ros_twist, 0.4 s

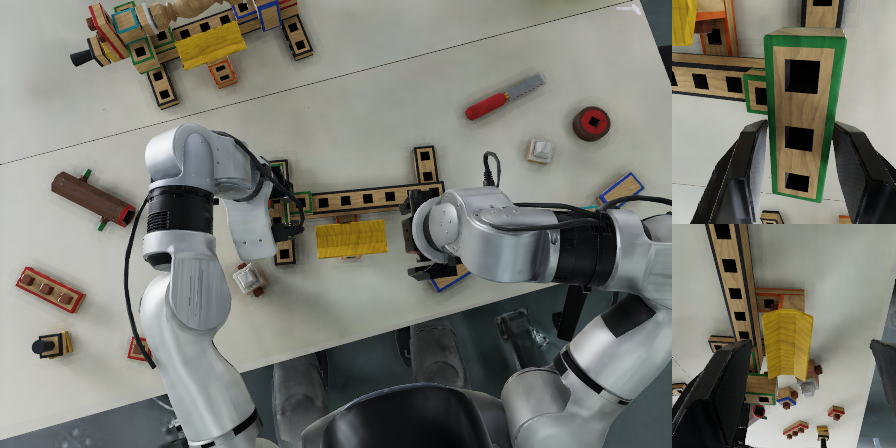R 219 -75 167, 7 20 -98, -99 10 -5, 64. L 318 78 98, -2 -22 -98, 12 97 -22, 35. Camera 146 32 834, 16 -4 -99, -22 -98 0

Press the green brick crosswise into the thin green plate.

right_twist: {linear: {x: 0.000, y: 0.000, z: 0.000}, angular: {x: 0.00, y: 0.00, z: 0.00}}
right_gripper: {position: 0.063}
left_twist: {linear: {x: 0.001, y: 0.000, z: 0.001}, angular: {x: 0.00, y: -0.01, z: 0.01}}
left_gripper: {position: 0.000}
